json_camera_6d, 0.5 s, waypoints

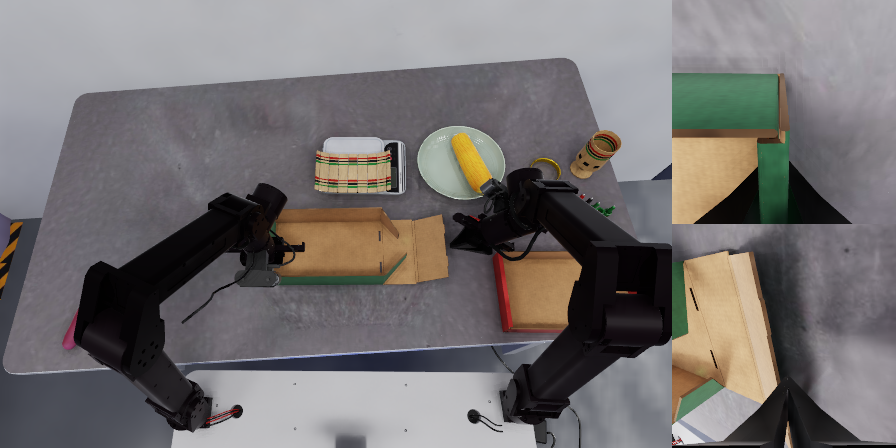R 249 44 870, -58 32 75, 80 39 45, 0. L -145 77 899, 5 38 92, -100 1 4, 8. Camera 878, -5 -41 -91
{"right": {"position": [0.249, 0.044, 0.870], "rotation": [0.149, -0.862, 0.485, 0.804, 0.391, 0.448], "gripper": 0.000}, "left": {"position": [-0.145, 0.077, 0.899], "rotation": [-0.007, 0.925, -0.380, -0.999, 0.011, 0.044], "gripper": 0.008}}

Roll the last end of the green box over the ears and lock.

{"right": {"position": [0.225, 0.043, 0.897], "rotation": [0.024, -0.913, 0.406, 0.805, 0.259, 0.535], "gripper": 0.000}, "left": {"position": [-0.147, 0.080, 0.899], "rotation": [-0.021, 0.920, -0.391, -0.999, -0.007, 0.039], "gripper": 0.000}}
